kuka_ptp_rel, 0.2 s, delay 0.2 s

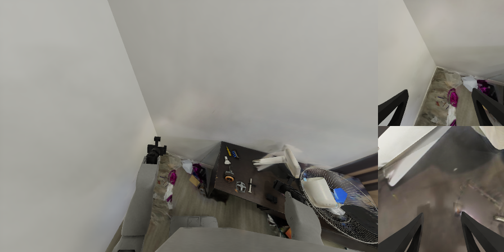R joints 19 -12 -30 82 -18 -34 2, 361 -619 76, 54 -33 -78, -52 -86 0, 52. L joints -6 8 1 -97 -1 39 0, 591 300 219, 78 10 -62, 0 -99 -16, 89. Torso joints -30. Base. Camera 158 59 958, 66 0 -75, 1 -100 0

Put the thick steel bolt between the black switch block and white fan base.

R: PTP_REL {A1 1.13, A2 0.75, A3 -2.37, A4 -0.07, A5 -0.68, A6 2.10, A7 -0.40}
R: GRIP(52.9)
